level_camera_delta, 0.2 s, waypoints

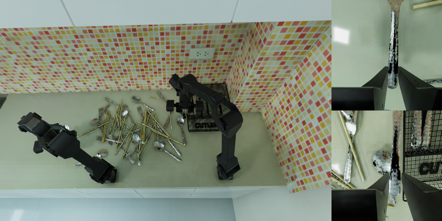R 77 809 490, 2 100 -4, 100 -2 -6, 14. L -538 832 310, 5 99 -9, 95 -2 30, 11. Camera 896, -2 84 53, 100 3 0

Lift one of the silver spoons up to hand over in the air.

R549510536506494497486 L507500503500504499489
